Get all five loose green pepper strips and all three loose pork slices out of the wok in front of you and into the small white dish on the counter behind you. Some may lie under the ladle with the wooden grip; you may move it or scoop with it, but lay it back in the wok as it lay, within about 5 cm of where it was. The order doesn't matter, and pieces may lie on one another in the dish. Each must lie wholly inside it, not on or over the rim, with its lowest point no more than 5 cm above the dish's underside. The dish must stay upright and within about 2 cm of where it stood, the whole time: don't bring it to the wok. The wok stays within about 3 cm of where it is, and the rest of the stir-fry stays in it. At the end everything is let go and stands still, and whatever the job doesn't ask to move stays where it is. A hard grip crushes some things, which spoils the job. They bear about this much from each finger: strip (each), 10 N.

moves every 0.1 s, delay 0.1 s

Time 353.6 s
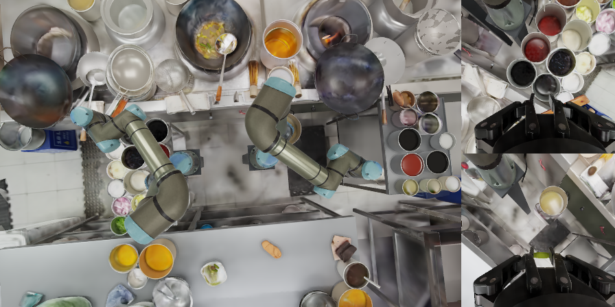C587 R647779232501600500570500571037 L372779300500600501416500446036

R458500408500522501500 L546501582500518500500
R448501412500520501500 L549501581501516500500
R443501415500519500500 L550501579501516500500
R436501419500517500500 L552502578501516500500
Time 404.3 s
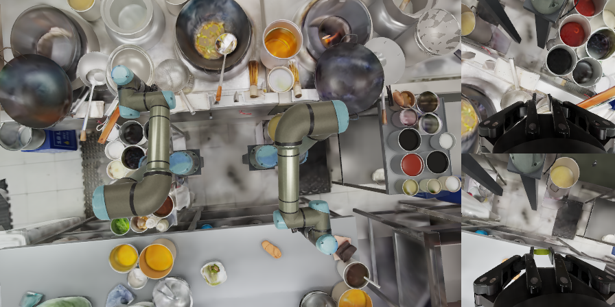C587 R595779161500600500597500524036 L413779343500600504410501456027

R423502434500513500500 L567502558502513500500
R422503435500513500500 L567502557502512501500
R421504436500512500500 L568503556502513501500
R421505437499512500500 L568503556502512501500
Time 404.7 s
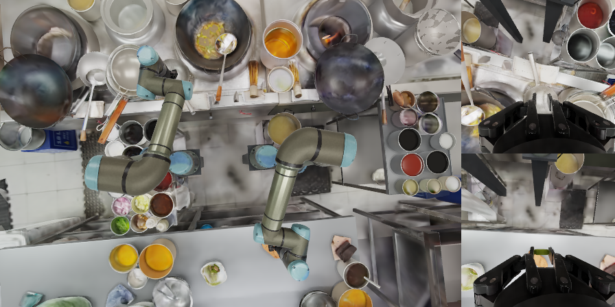C587 R566779138500600500600500507036 L438780363500600506404502471027

R420506438499512500500 L569505555503512501500
R420508439499512500500 L569505554504512501500
R420510440498512500500 L570506554505512501500
R419512440497511500500 L570507554505512501500
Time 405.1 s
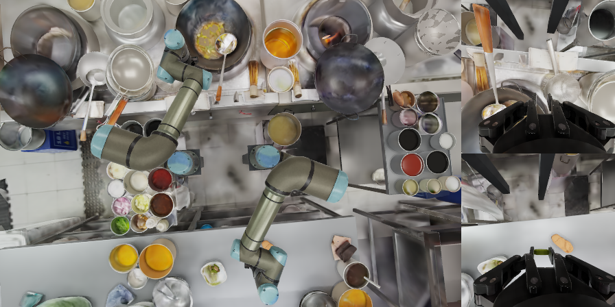C587 R536781116499600498600501492036 L463781383500599511401502487027

R419516441496512500500 L571509553507512501500
R419519441496512501500 L571510552508512501500
R423526446494512501500 L569513550510512501500
R426531448493511501500 L566515549512511501500
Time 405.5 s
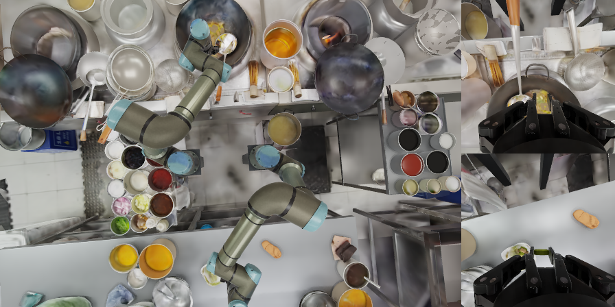C587 R510786097497600493598501479036 L486783400502598520400502500027

R442535460492509501500 L554517540514509500500
R455535468492507502500 L544517532514508500500
R476528483493504501500 L526515519511505500500
R486521490495502500500 L516512511508503500500
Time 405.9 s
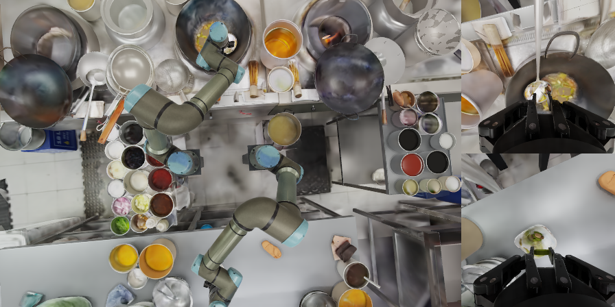C587 R489797083494598483595501468036 L506788414505593536401501512027

R496510497 L504507504504501500500
R498507499 L502505501
R500504501 L499503500
R501504501 L499503500
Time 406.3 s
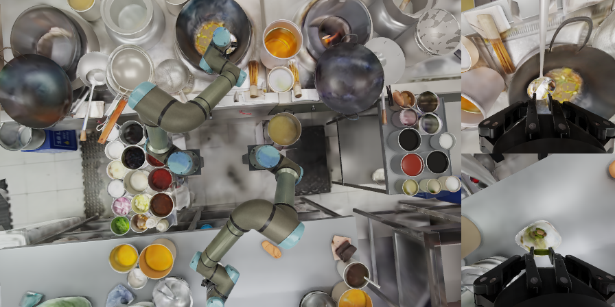C587 R487800081493598480595500467036 L509790416506591541401501514027

R501503501 L499503500
R501502500 L499503500
hold
hold
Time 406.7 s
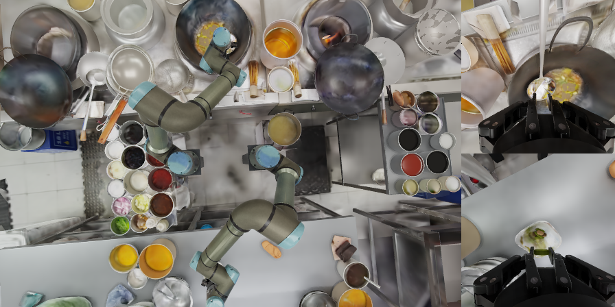C587 R487801081494598480595500467036 L509791416506591541401500514027

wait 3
R500502500501500500500 L500502499499500500500
R500504500502500500500 L500503499497500500500
R500510501506500499500 L500510497493500501500
R500515501508501498500 L500514497490500501500
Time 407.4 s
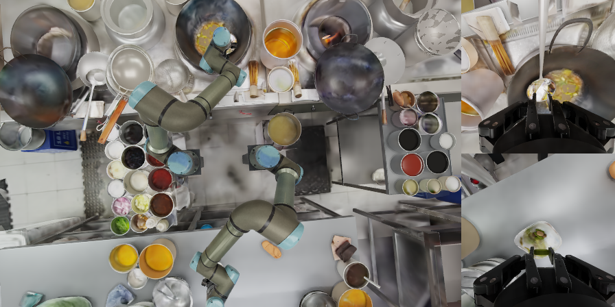C587 R487802082494598483595500467036 L508792415505593537401500514027

R499524501511501497500 L499523495486500502500
R499529501511501497500 L499528495484500502500
R499532500509500497500 L499534495483500502500
R500532500507500498500 L499537495483500502500
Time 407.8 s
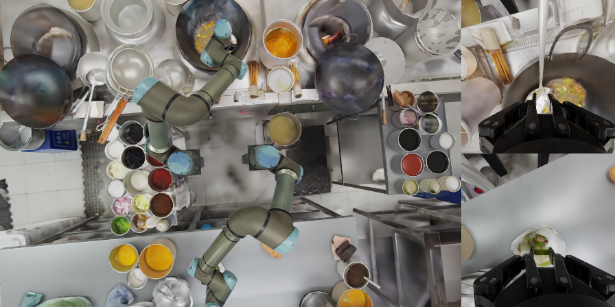C587 R487812082498600496594500467036 L508802413503598519401500514027

R500532500504500499500 L499539497487500502500
R500532501503500499500 L500539498491500501500
R500528501 L500534500495500500500
R500526501 L501528501
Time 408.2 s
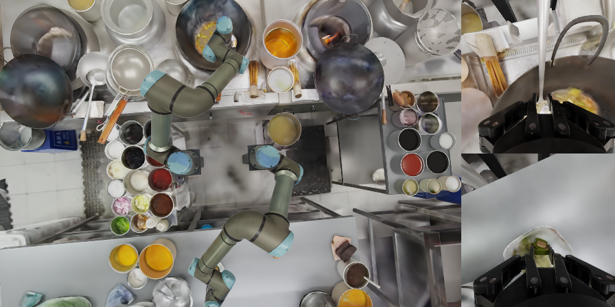C587 R487822082500600500594500467036 L507815412501600506401500514027

R500517501 L501518502
R500512501 L501511501
R500505501500500500509 L500505500500500500473
R499503501500500500509 L500502499500500500473
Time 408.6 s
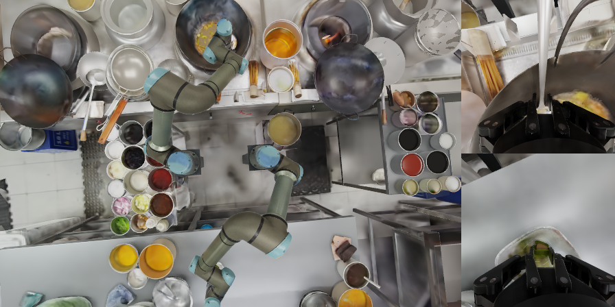C587 R487828082500600500594500467037 L508821413501600505401500514026

R500501501500500500509 L500501500500500500474
R500501501 L500500500500500500489
R500498500 L501500500500500500490
R500494500 L501500500500500500490
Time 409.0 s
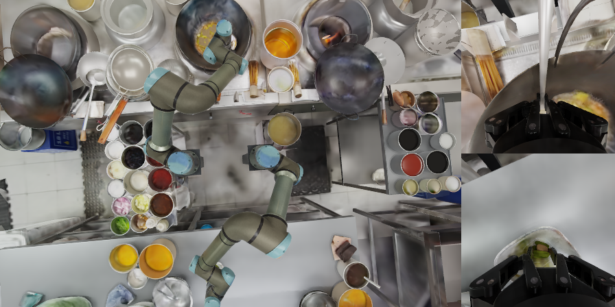C587 R487828082500600500594500467046 L507822412501600505401500514010

R500481500 L500496500500500500490
R500468500 L500491501
R502451501500497501500 L496481507502496502490
R505443503500495501500 L494471515503493503490
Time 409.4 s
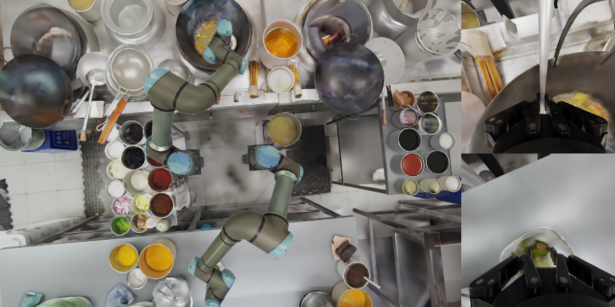C587 R487820082500600501594500467046 L507820413500600505401499513010

R512440508499490501500 L489471523505489505490
R518442512499487500500 L487476528506488506490
R522454514499484500500 L484485530508487507490
R521463513500485500500 L484492530507487507490
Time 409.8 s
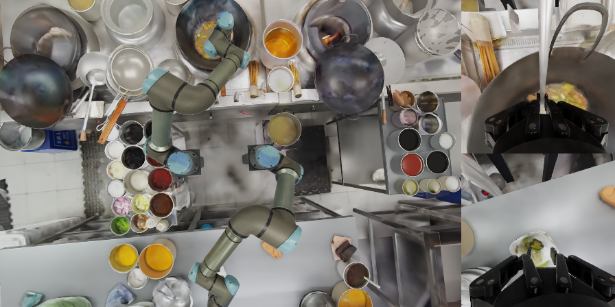C587 R493800086500600500598500482046 L503811422491599511400491498010

R515478510500489500500 L484498529507487506490
R509485506500494500500 L485501529507487506490
R503493502 L489503521506490504490
R502495501 L493502515505493503490
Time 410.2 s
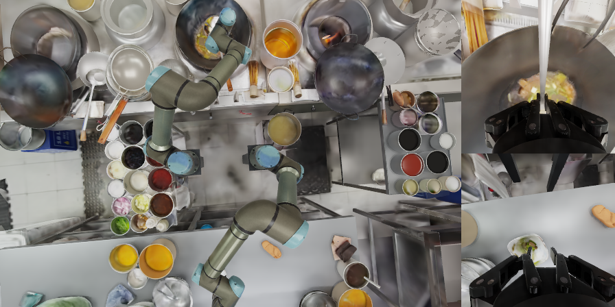C587 R497795089500600501600500492046 L497812432481597518403485482010

R501497501 L497500507502497501490
R500497500 L499499504
R500497500
R500497499
